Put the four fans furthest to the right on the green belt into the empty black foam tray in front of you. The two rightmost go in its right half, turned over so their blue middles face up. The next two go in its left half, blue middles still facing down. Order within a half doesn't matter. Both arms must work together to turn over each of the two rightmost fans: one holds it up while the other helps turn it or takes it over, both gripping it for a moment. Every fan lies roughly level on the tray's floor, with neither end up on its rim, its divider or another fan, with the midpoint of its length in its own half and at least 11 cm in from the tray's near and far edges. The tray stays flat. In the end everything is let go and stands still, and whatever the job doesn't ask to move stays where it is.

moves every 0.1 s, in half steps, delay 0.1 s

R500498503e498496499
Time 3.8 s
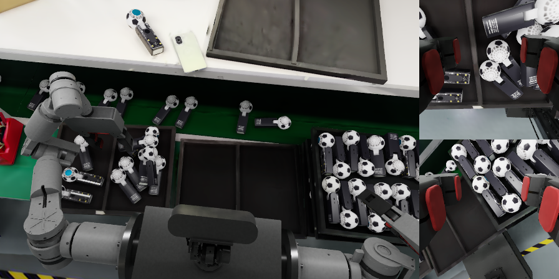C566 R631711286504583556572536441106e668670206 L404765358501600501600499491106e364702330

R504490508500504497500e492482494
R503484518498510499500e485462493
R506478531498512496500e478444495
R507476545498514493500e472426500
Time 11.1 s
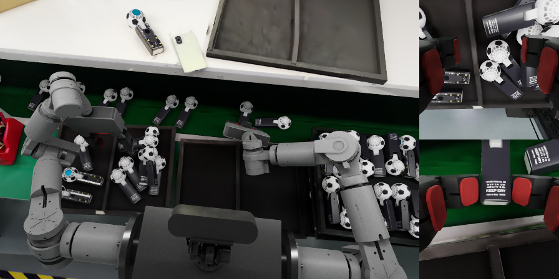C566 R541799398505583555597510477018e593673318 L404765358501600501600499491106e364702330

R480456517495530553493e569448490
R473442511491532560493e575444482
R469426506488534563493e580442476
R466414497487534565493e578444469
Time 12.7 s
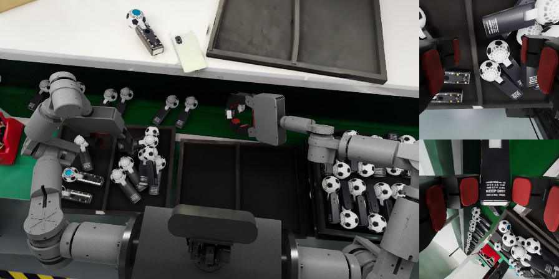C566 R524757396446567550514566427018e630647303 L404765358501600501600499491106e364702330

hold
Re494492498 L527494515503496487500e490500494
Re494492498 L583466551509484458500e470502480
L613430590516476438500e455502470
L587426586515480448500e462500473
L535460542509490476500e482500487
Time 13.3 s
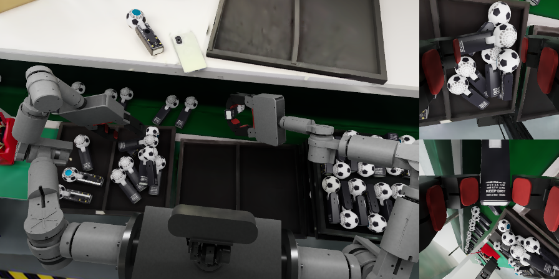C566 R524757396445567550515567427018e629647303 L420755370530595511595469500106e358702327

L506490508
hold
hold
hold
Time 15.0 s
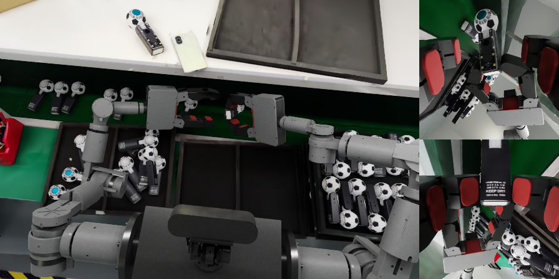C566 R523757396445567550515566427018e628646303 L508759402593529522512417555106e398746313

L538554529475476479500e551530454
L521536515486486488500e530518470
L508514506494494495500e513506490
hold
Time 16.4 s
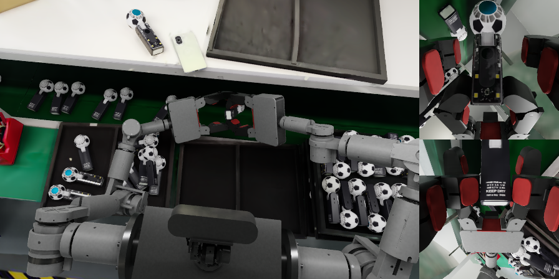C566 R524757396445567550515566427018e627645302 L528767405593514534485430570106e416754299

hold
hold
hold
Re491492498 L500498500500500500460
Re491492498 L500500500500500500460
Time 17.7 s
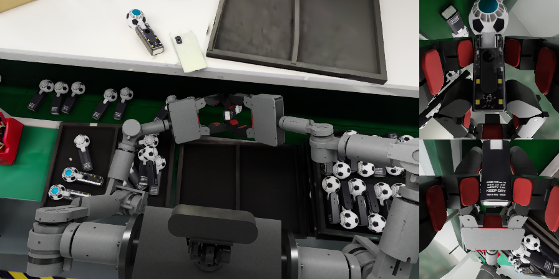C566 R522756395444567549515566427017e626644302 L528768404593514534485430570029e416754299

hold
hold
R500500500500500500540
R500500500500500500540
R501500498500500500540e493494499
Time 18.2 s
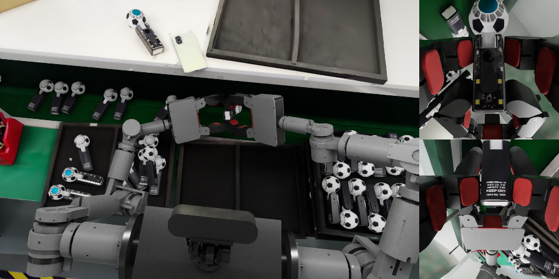C566 R522757395444567549515566427017e626644302 L528768404593514534485430570029e416754299

R498498499500500500540e494494498
R498500499500498500540
R498500499499500502525
R500500500500500500517
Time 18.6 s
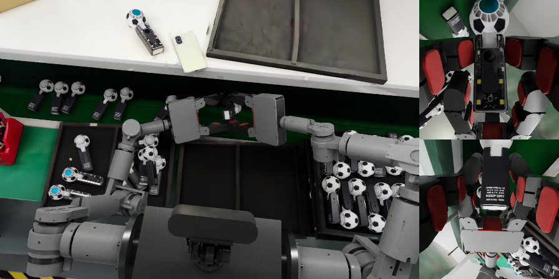C566 R524757396445567550515567427095e625643302 L528768405593515534485430570028e416754299

R500500500498500499509
hold
Re507506501
Re512508502
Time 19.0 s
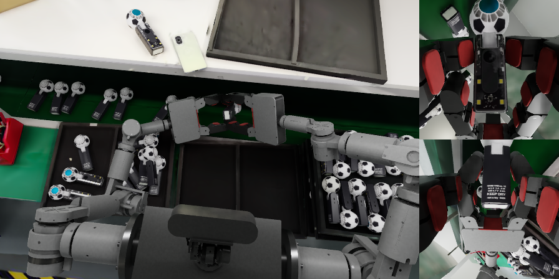C566 R523756396445567549516566427106e624641302 L528768405593515534485430570028e416754299

hold
hold
hold
hold
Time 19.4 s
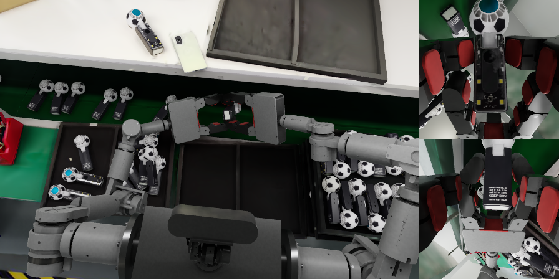C566 R524756397445567550516567427106e625642302 L528768405593515534485430570028e416754299

hold
hold
hold
hold
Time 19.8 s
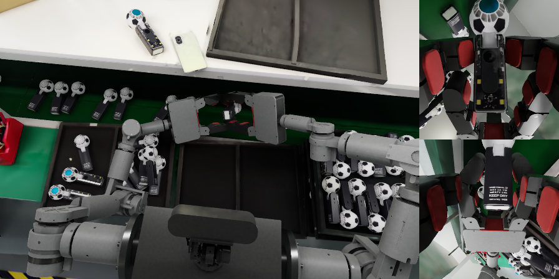C566 R524756397445567550515567427106e625643302 L528768405593515534485430570028e416754299

R504502501503498500500e517512501
R517502504510490498500e527514499
R536504510516480493500e532512496
R549508510523470488500e535512493
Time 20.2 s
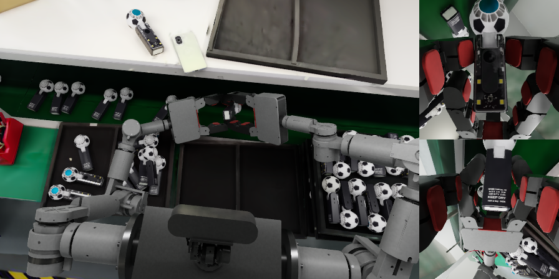C566 R526756397443566550520569431106e629645302 L528768405593515534485430570028e416754299

R557508506526468488500e539514491
R561510499525468489500e540514489
R556512495523472491500e537514490
R547512490521476491500e529512490
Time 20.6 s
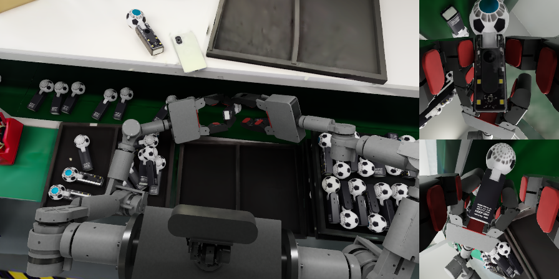C566 R536758398438562548538577449106e636647300 L528768405593515534485430570028e416754299

R529506493512486495500e518506494
R509504495504494498500e507502498
hold
hold
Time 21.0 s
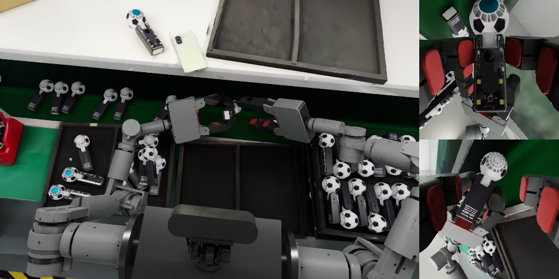C566 R543760396435560547546580461106e640649299 L528768405593515534485430570028e416754299

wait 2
R503500503e503502500
R512504510505496497500e502504501
R523510519511492493500e500508506
R535514530516490490500e499514510
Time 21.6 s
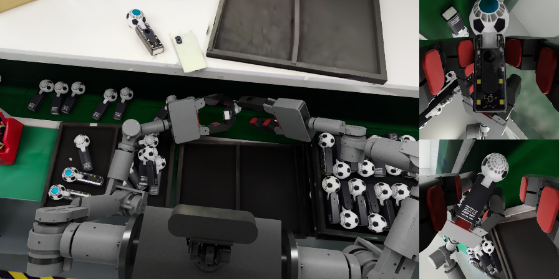C566 R543760397435560547548580464106e640649299 L528768405593515534485430570028e416754299

R544518537522488487500e501518511
R553522542524484484500e500522516
R561524543527480481500e499526517
R565524541532476477500e499528517
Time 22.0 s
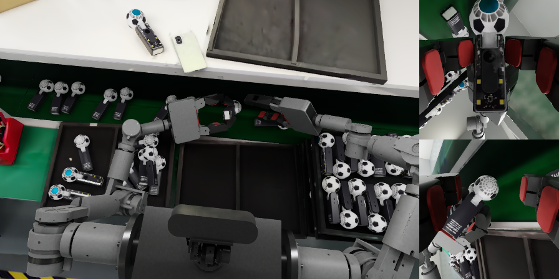C566 R554764406436559550560579483106e640653302 L528768405593515534485430570028e416754299

R564524538533472476500e499530517
R565526534535470474500e497534519
R563526527536468470500e499532517
R557522522537466468500e498532514
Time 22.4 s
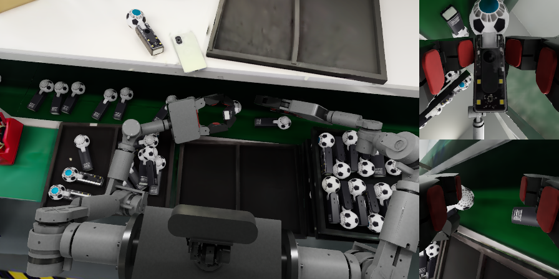C566 R568769414437558552574566516106e640660305 L528768405593515534485430570028e416754299

R551522514536464470500e497534516
R543520508534464471500e497534516
R534518500533464473500e497532513
R527514496532464475500e498530512
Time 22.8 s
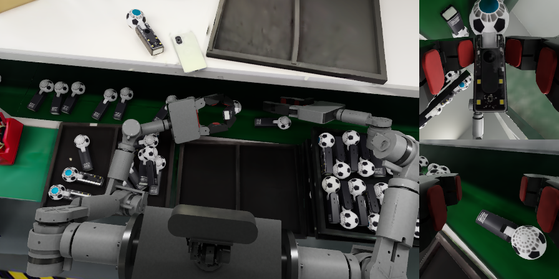C566 R579773417436558551576540551106e639666308 L528768405593515534485430570028e416754299

R519514493528466476500e497528510
R513514490522470480500e498524509
R508510491518476484500e498520506
R504506493515482489500e499512504
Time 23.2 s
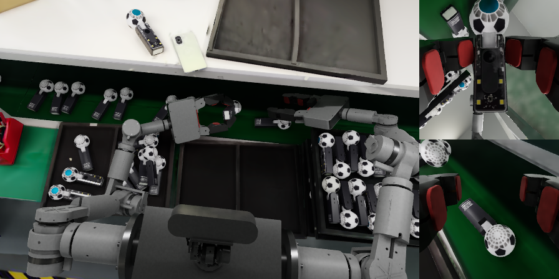C566 R583775416435559547568518571106e639671310 L528768405593515534485430570028e416754299

R502504494508490494500e499508502
Re499504502
hold
hold
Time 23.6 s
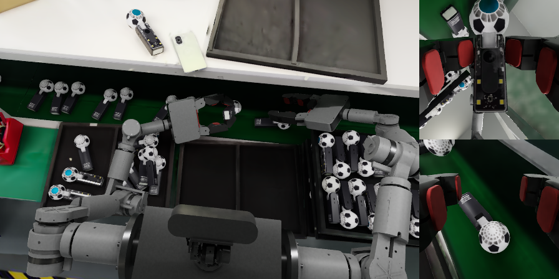C566 R584776415434560546562509578106e639673311 L528768405593515534485430570028e416754299

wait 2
L509500495503502503490e500498503
L529502478514510509490e504496508
L557506454529520519490e507490516
L579510431543530526490e510488522
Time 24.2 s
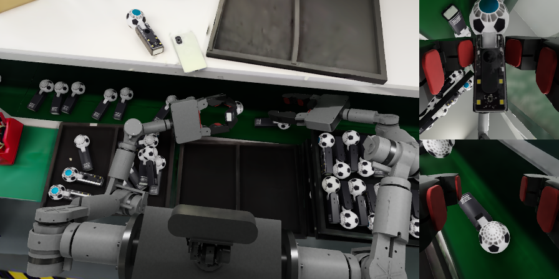C566 R584776415434560546562509578106e638673311 L532768402594517531492425565028e416754301

L594516409554538532490e512484526
L599524395566544537490e515480528
L596532385577550539490e520478530
L586538382586556538490e523474532
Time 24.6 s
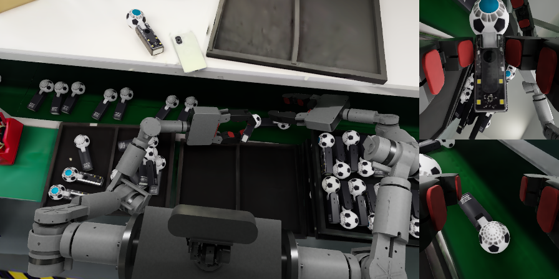C566 R584776415434560546562509578106e638673311 L551772382594531513527407526028e419750306

L575546383588560538490e525470532
L561550390593564536490e528468532
L547552404592564533490e528468529
L533552418589564531490e526468525
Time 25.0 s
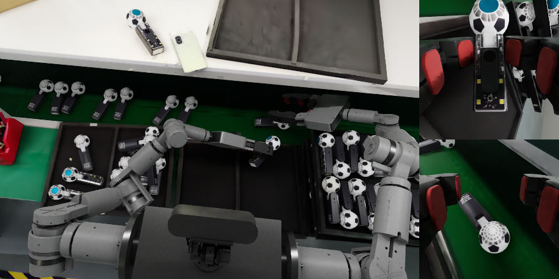C566 R583776415434560546562509578106e638673311 L566782358586551499544426450028e424744312

L522548430585562527490e526470522
L515542445577558523490e523472516
L511536459567550520490e522476514
L506526471555542515490e518480510
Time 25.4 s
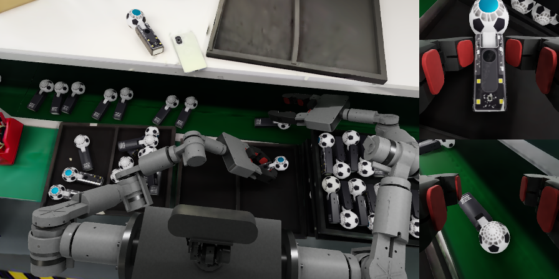C566 R583776415434560546562509578106e638673311 L570791344575566498523472407028e429739316

L503518481541532513490e512484507
L501510490525518508490e509490505
L501502498509506502490e502498501
hold
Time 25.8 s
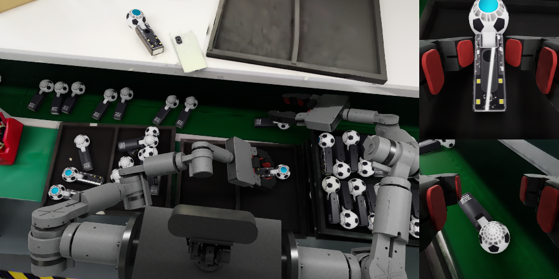C566 R583776415434560546562509578106e638673311 L572794340569573503501503400028e432735318

hold
hold
hold
L500500500500500500540
L500500500500500500540
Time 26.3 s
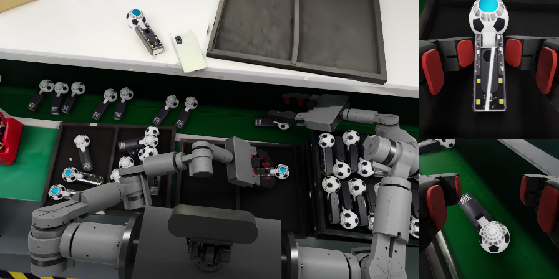C566 R583776415434560546562509578106e638673311 L571795340568573503501503400028e432735318

L500500500500500500540
L500500500500500500540
L500500500500500500540
L500500500500500500518
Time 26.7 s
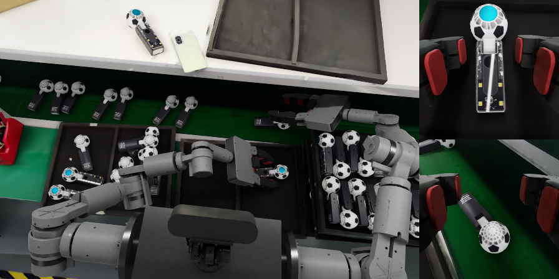C566 R583776415434560546562509578106e638673311 L571795340569573503501504400090e432735318

L500500500500500500510
L500500500500500500506
hold
hold
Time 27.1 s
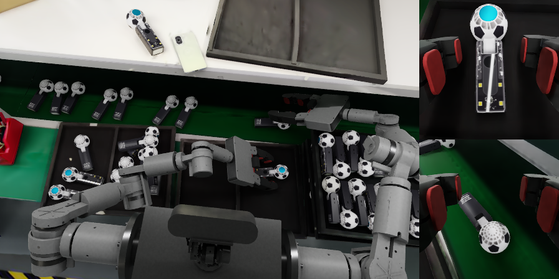C566 R583776415434560546562509578106e638673311 L571795340569573503501504400106e431736318

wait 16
L497494503493494496500e488508498
L491476511473480482500e460528495
L476444538450462466500e421550488
L448418577434448455500e392562477
L417390621432440448500e375562465
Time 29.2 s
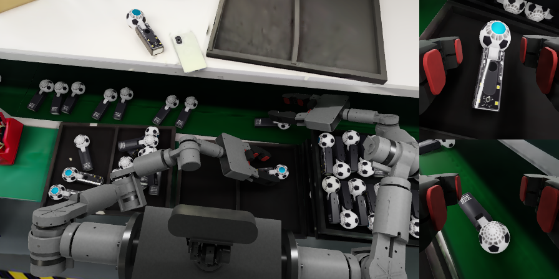C566 R583776415434560546562509578106e638673311 L568785346580560500518476405106e421742316

L382378647438438446500e371552457
L365380645450444450500e380540454
L373400618464458462500e406524460
L415434570480476478500e444510474
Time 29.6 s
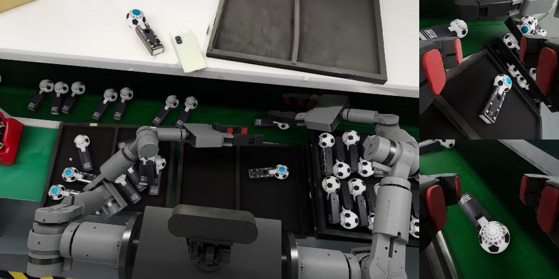C566 R583776415434560546562509578106e638673311 L544761375593530519535432436106e397752308

L465476526494490492500e478504489
L493496502
L500502497
hold
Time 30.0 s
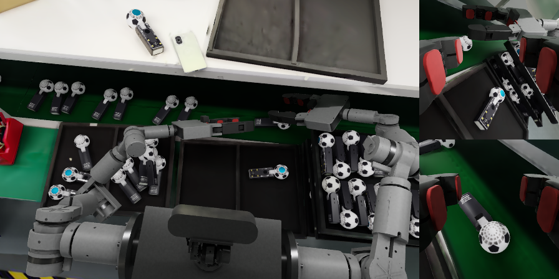C566 R583776415434560546562509578106e638673311 L537755380594525524535426442105e391753305

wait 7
R476534488499488489500e477510515
R427604460496464465500e427526538
R390644439496446449500e388536550
R402614446499452457500e401530537
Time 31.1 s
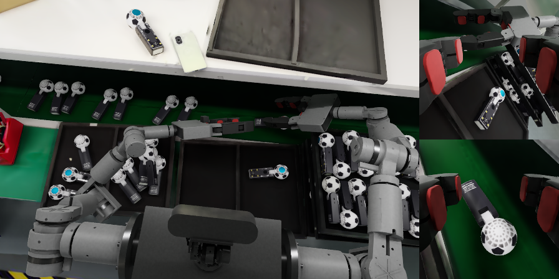C566 R575789410438571534549501587106e630676315 L537755380594525524535426442105e391753305

R454550474501478480500e454512514
R490510497
hold
hold
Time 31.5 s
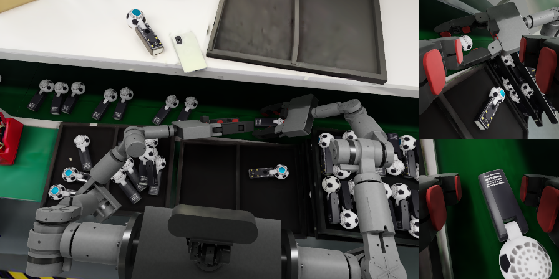C566 R565799405444579525534495594106e620679319 L537755380594525524535426442106e391753305

hold
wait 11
R500500500500500500460
R500500500500500500460
R500500500500500500460
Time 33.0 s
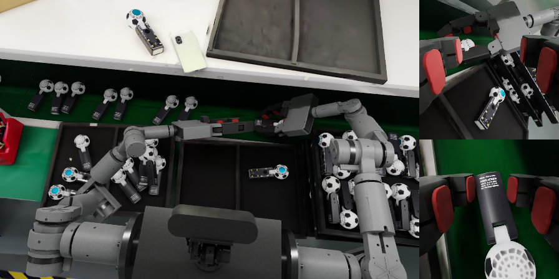C566 R565799406444579525535495594064e620679319 L537755380594525524535426442105e391753305

R500500500500500500460
R500500500500500500465
R501500498500500500488
hold
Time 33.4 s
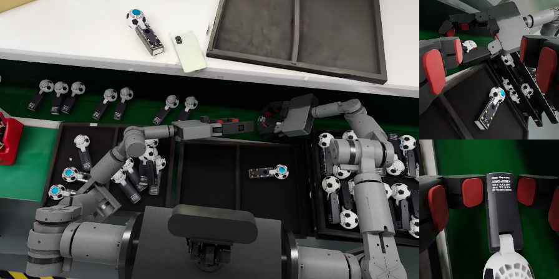C566 R565799405444579525535495594012e620679319 L537755380594525524535426442106e391753305

hold
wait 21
R495494506500502503497e502504501
R479476522500512513497e503500500
R461448540498522524497e504494498
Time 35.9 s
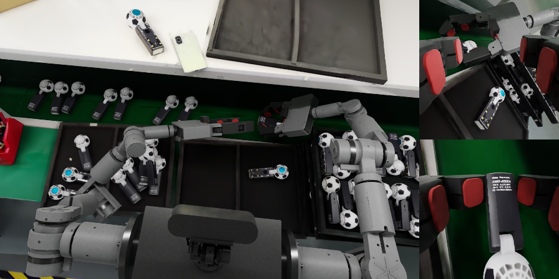C566 R565799405443579525535495594012e620679319 L537755380594525524535426442106e391753305

R447422560497534534497e507490495
R441400576494542545497e509484495
R447382588490548552497e508486494
R457372595486552557497e509482492
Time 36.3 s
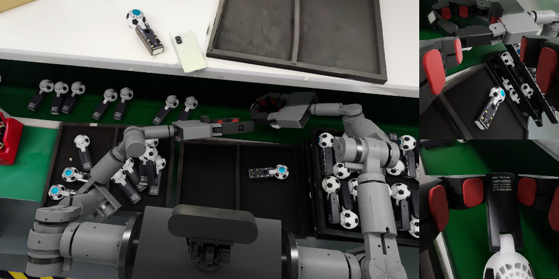C566 R554782418432562539558513580012e622676318 L537755380594525524535426442106e391753305

R471366596483556561497e511478491
R485372589476556566497e511478491
R496384580472554568497e509480492
R502400567470548566497e508480491
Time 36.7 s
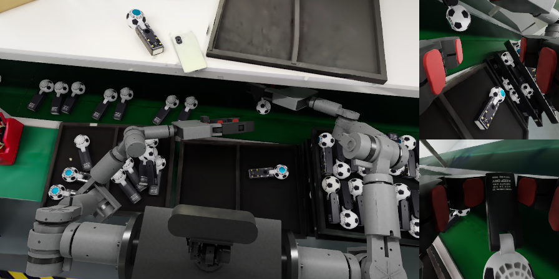C566 R548756438430538561570552548012e624672316 L537755380594525524535426442106e391753305

R502418551467544564497e508480491
R499436536465538560497e508480491
R492454522466530555497e505482491
R488468511469524550497e502486494
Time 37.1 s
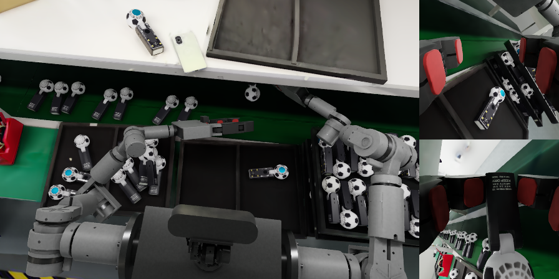C566 R548742447437525573552584516013e625669315 L537755380594525524535426442105e391753305

R486478501472518539497e502486494
R486484498480512527497e504488495
R490492499489506517497e503494497
R497496500495502506497e501498498
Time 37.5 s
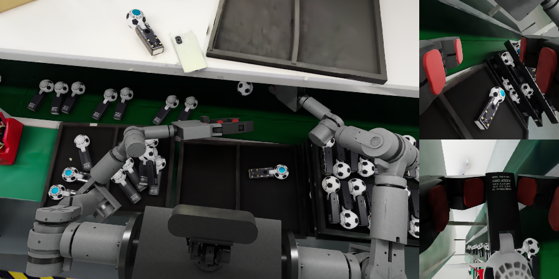C566 R545737448441522577525596492013e626666314 L537755380594525524535426442106e391753305

hold
hold
hold
hold
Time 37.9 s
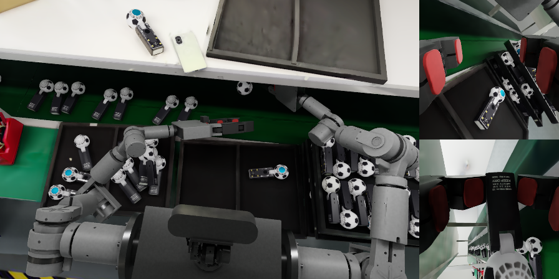C566 R545736448441522577524597490013e626666313 L537755380594525524535426442106e392753305

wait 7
L504482527492492491500e511504496
L507444592473472467500e540516481
L491416657454452443500e572528461
L461424687443442431500e589528447
L439458669446448437500e585522449
